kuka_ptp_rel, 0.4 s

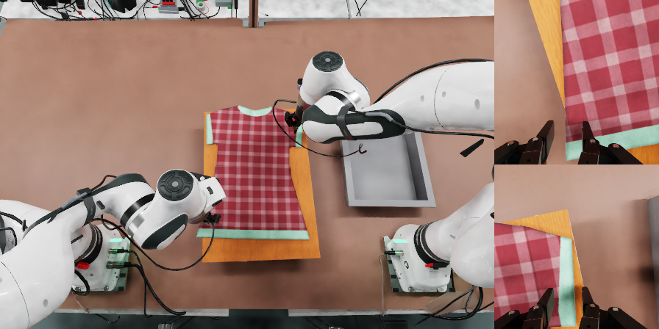R joints 54 9 -10 -132 3 141 50, 375 -157 126, 0 0 -100, -13 -99 0, 36. L joints -17 -34 -69 -159 -47 133 -30, 70 171 126, -1 0 -100, -27 -96 0, 36. Camera -89 22 1038, 35 1 -94, 0 -100 -1

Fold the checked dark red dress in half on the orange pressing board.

R: PTP_REL {A1 -0.02, A2 1.06, A3 0.07, A4 -0.27, A5 0.36, A6 1.27, A7 -0.28}
R: GRIP(35.7)
L: PTP_REL {A1 2.35, A2 1.46, A3 -3.06, A4 0.24, A5 -0.68, A6 1.96, A7 0.13}
L: GRIP(36.3)
